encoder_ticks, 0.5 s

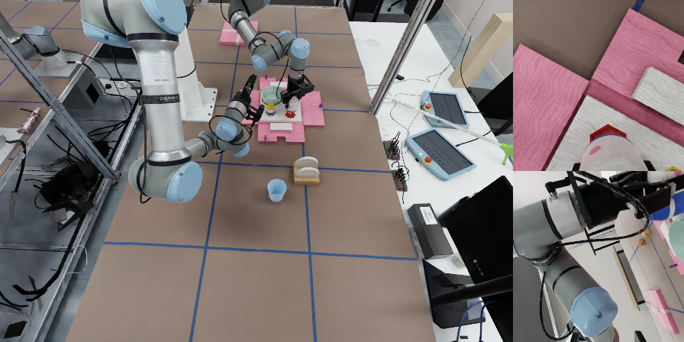R joints 24 -82 94 31 91 125, 340 -159 283, 27 96 0, -33 9 -94, 57. L joints -34 -160 -56 -95 -113 -6, 537 -78 91, 0 0 -100, -86 -52 1, 63. Camera 401 -1120 1004, -2 56 -83, 100 4 0
2319,1119,3113,2398,3079,3475,57,1662,228,1409,963,765,1975,63

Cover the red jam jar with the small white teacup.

2319,1119,3113,2398,3079,3477,58,1667,226,1423,952,771,1972,22
